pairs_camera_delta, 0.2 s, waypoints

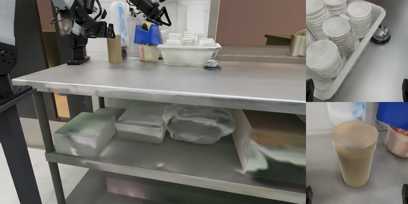R -240 -326 980, 25 5 97, 96 10 -26, 97. L 50 -358 900, 75 47 47, 32 37 -87, 98. Camera 557, 0 -93 -37

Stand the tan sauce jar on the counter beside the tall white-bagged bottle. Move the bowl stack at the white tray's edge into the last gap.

R: position x=-2 y=+12 z=-5 rotation rx=-2.5 ry=-0.4 rz=+0.9 grip=+1 | L: position x=-1 y=-10 z=-6 rotation rx=-0.3 ry=+0.8 rz=-1.1 grip=+1
